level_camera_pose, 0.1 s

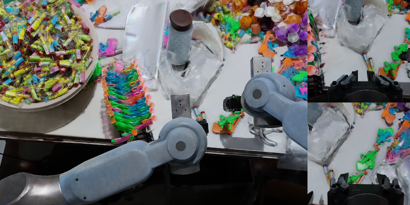R 230 1012 506, 3 93 38, 100 -2 -3, 67. L 97 1025 465, 14 85 51, 99 -16 0, 22. Camera 1093, 0 89 46, 100 0 0
R558753377503593538600498497067 L524756366514585551599484500022

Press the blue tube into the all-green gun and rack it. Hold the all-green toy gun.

R560753378506593536600497492068 L525754369511586550599485505022
